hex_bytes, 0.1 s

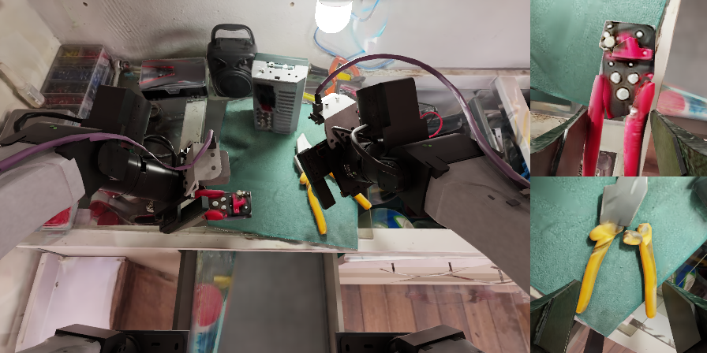R 126 497 220, -29 84 45, 84 0 54, 86. L -114 491 168, 66 75 6, 15 -6 -99, 63. Camera 568, 0 91 41, 100 0 0

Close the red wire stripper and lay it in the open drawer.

80080080080080080001682E8988477E77FB814BBD
